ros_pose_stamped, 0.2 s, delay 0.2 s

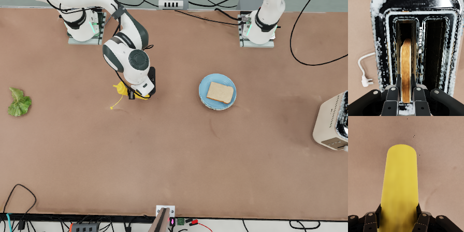R 427 -187 123, -14 -28 -95, 99 5 -16, 52. L 553 869 210, 0 1 -100, -44 -90 -1, 16. Camera 868 33 1051, -32 0 -95, -1 100 0
right_pose: {position: {x: 0.4268, y: -0.1870, z: 0.1233}, orientation: {x: 0.673, y: 0.723, z: -0.150, w: 0.045}}
right_gripper: {position: 0.0523}
left_pose: {position: {x: 0.5530, y: 0.8688, z: 0.2098}, orientation: {x: -0.974, y: 0.226, z: 0.002, w: 0.004}}
left_gripper: {position: 0.0162}

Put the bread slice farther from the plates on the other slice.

right_pose: {position: {x: 0.4183, y: -0.1161, z: 0.1057}, orientation: {x: 0.609, y: 0.789, z: -0.032, w: -0.079}}
right_gripper: {position: 0.0114}
left_pose: {position: {x: 0.5600, y: 0.8710, z: 0.2175}, orientation: {x: -0.975, y: 0.222, z: -0.003, w: 0.000}}
left_gripper: {position: 0.0161}
